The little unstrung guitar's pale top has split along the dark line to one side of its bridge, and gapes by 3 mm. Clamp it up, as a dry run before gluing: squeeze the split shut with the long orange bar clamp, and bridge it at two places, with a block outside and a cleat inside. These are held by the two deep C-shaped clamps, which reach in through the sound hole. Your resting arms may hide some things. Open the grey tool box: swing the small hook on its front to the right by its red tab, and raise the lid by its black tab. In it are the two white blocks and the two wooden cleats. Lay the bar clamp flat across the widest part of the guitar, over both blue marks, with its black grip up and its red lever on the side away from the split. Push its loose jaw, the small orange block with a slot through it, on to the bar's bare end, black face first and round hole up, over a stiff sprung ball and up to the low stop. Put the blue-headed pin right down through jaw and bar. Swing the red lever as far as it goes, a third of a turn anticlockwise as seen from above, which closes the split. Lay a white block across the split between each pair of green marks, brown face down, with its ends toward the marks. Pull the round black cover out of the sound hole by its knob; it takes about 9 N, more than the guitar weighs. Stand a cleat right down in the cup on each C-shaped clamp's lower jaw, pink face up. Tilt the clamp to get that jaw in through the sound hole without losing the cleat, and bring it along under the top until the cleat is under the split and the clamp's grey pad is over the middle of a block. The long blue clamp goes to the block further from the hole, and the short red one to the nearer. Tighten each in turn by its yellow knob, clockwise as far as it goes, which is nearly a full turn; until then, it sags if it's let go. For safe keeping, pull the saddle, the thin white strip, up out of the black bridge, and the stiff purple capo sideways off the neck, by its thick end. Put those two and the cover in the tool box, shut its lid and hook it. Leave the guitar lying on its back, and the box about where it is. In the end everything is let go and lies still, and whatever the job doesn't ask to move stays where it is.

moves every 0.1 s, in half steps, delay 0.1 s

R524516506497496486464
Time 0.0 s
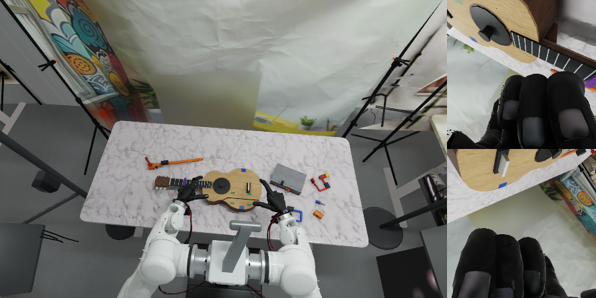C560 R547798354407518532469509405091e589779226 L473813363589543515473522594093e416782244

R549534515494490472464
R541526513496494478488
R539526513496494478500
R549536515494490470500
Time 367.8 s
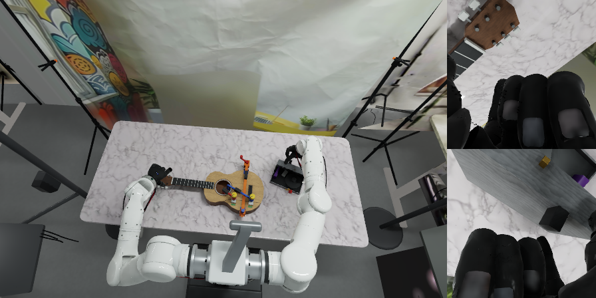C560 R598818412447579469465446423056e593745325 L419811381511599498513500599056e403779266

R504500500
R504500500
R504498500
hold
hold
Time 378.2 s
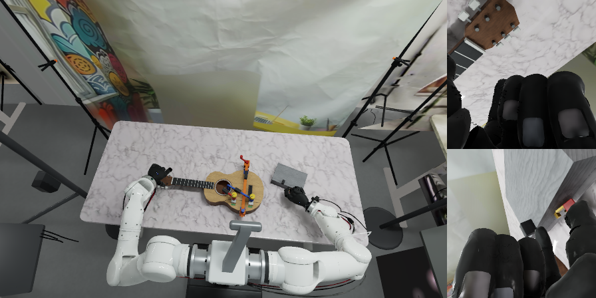C560 R601840375490587549578537450031e625757275 L419811381511599498513500599057e403779266

R504526494
R504522498
R502518498
R504514500
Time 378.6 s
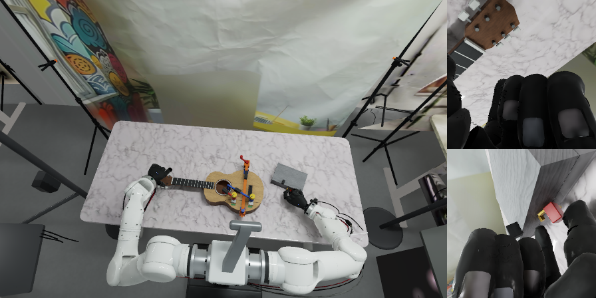C560 R601845374490587549578537450029e623760276 L419811381511599498513500599057e403779266

R502510500
R500508502
R500510506
R498510506
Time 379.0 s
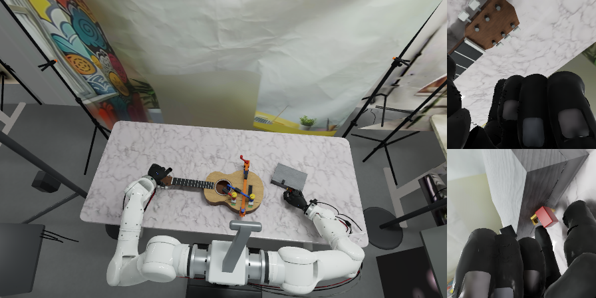C560 R601847374490587548578537450029e622762277 L419811381511599498513500599057e403779266

R502506504
hold
hold
hold
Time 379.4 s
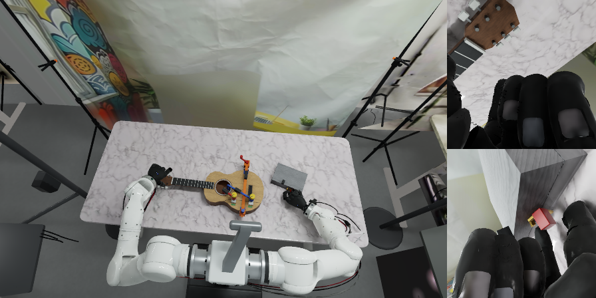C560 R601848374489587549579537451029e621763278 L419811381511599498513500599057e403779266

hold
R500500502500500500473
R500500502500500500473
R502500502500500500491
R502500502500500500491
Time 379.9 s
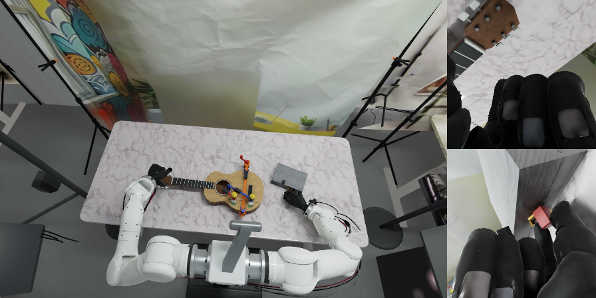C560 R601848374489587549579537451013e621763278 L419811381511599498513500599057e403779266

R502500502500500500491
R500500500
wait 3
R498496500495500488491
R496492502490500475491
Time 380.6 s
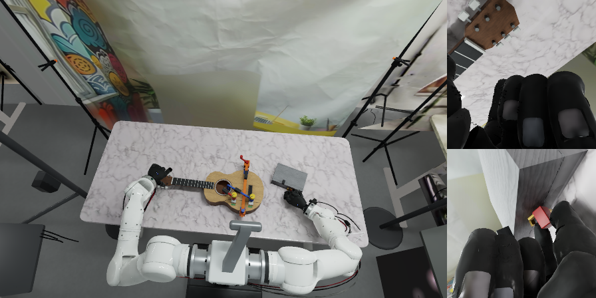C560 R601848374491587548579536450013e621762278 L419811381511599498513500599057e403779266

R492490503488498471491
R488490501486496473491
R486490501486496473491
R484492501488498471491
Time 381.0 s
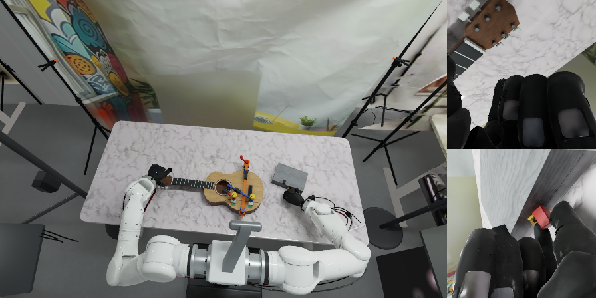C560 R601847375510591540585513449013e625755277 L419811381511599498513500599057e403779266

R484492501488498473491
R482492501488496473491
R482492501488496473491
R482492501488496473491
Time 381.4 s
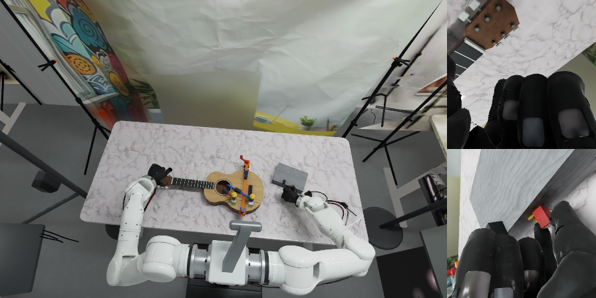C560 R600846376528591532586492449013e627751277 L419811381511599498513500599057e403779266

R482494503486496473491
R480494505486496473491
R484494503493496486491
R488496501
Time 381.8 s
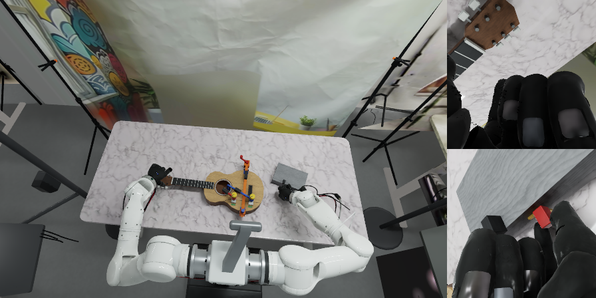C560 R598845376547585523582468453013e626751281 L419811381511599498513500599057e403779266

hold
hold
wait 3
R498498502502500500518
R500498502502500500518
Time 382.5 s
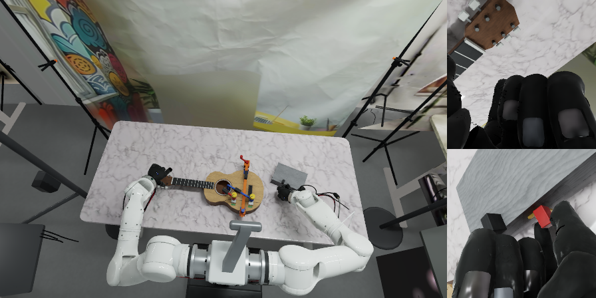C560 R597845376547585523582467453013e626751281 L419811381511599498513500599057e403779266

R500500502500500500512
hold
hold
hold
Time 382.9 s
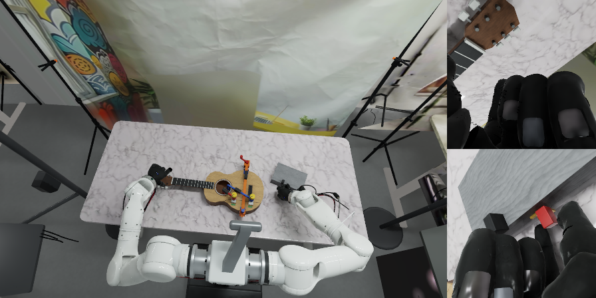C560 R597845376547585524582468453024e626751281 L419811381511599498513500599057e403779266

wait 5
R500482500
R500462500
R500452498
R500454494
R508462475
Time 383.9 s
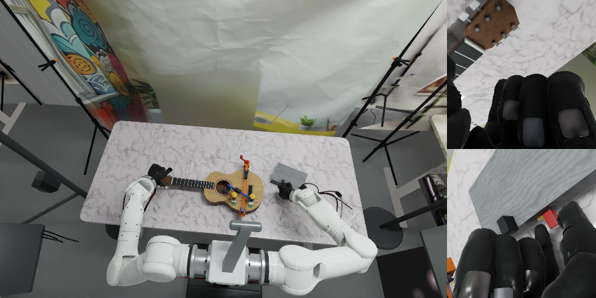C560 R597839376547585523582467453024e628748280 L419811381511599498513500599057e403779266

R513468463
R510480465
R506488472
R506490474
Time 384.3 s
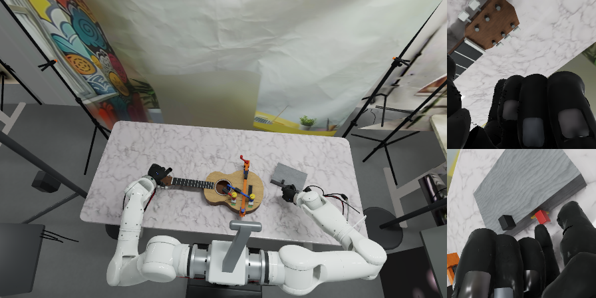C560 R600833370547585523582467453024e630742274 L419811381511599498513500599057e403779266

R508492473
R504494478
R503496482
R501498484
